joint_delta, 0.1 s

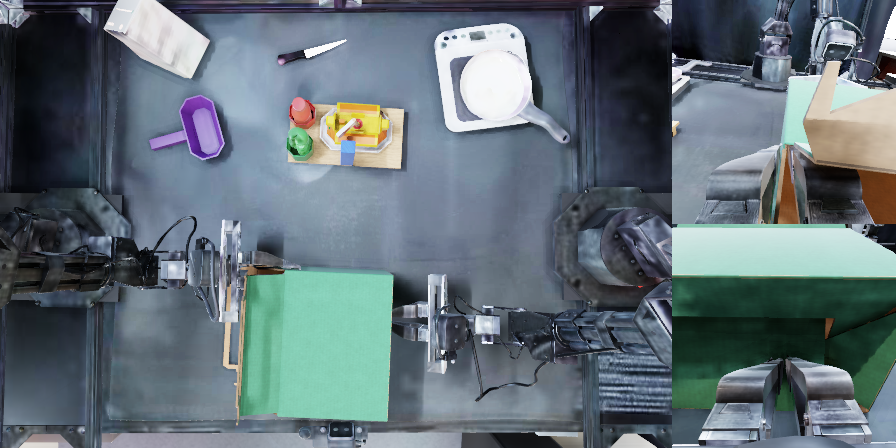R joints 32 18 56 37 -61 -10, -117 -66 51, 2 95 -30, 100 -2 0, 0. L joints -10 12 67 -11 -73 -4, -36 74 108, -1 -99 -11, -99 0 12, 2. Camera 2 4 852, 4 1 -100, 0 -100 -1

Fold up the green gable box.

R510494505509485510500 L500500500500500500498
